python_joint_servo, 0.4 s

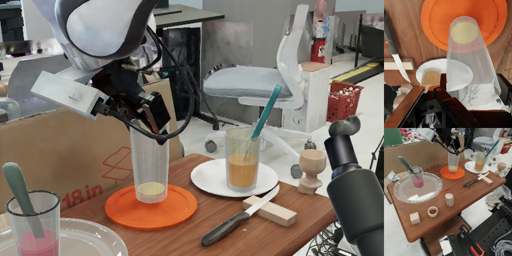R joints 4 34 2 -95 -37 120 119, 669 -33 135, -1 -50 -87, 100 0 -1, 64. Camera 72 489 434, 65 -68 -35, -72 -69 0
arm.servo_j([0.075, 0.599, 0.043, -1.660, -0.652, 2.088, 2.070])
arm.gripper.move(0.064)

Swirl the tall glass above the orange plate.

arm.servo_j([0.077, 0.619, 0.041, -1.660, -0.662, 2.107, 2.087])
arm.gripper.move(0.050)
